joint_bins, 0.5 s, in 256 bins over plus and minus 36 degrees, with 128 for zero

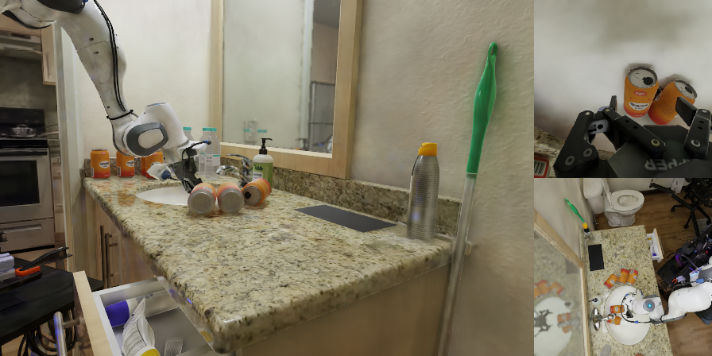R joints -6 37 -12 -124 14 182 5, 601 -240 -39, 32 -22 -92, 57 82 0, 81. Camera -294 -838 211, 92 38 -15, 38 -92 3

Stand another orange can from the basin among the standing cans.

128 128 128 128 128 128 128 245
